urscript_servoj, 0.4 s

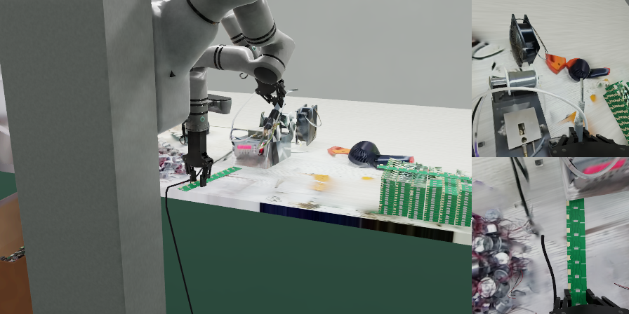R joints 50 119 -141 -89 -138 -91 277, 201 -38 16, 0 0 -100, -28 -96 0, 30. L joints -95 -117 112 43 116 65 -223, 397 -189 190, 21 -45 -87, -35 -86 36, 13. Camera -978 -641 487, 88 37 -30, 39 -92 0
servoj([0.8695, 2.0739, -2.4531, -1.5556, -2.4065, -1.5923, 4.8359]) # right
rq_move(136) # right
servoj([-1.6532, -2.0346, 1.9541, 0.7436, 2.0283, 1.1324, -3.8853]) # left
rq_move(202) # left

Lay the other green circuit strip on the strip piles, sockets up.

servoj([0.7559, 1.9338, -2.5504, -1.8073, -2.4066, -1.6155, 5.0363]) # right
rq_move(216) # right
servoj([-1.6549, -2.0177, 2.0048, 0.7506, 1.9848, 1.1099, -3.8962]) # left
rq_move(255) # left
